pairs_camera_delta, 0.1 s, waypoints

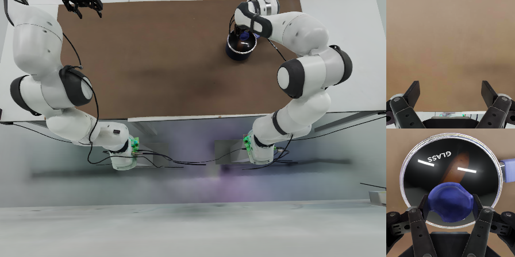R 285 -523 1143, -2 21 98, 98 -20 6, 62. L -469 -514 935, 2 28 96, 100 -5 0, 87. Camera 1137, 0 -21 -98

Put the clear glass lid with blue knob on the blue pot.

R: position x=+1 y=+2 z=+2 rotation rx=+0.3 ry=+0.2 rz=+0.1 grip=+26 | L: position x=+0 y=+0 z=+0 grip=+1
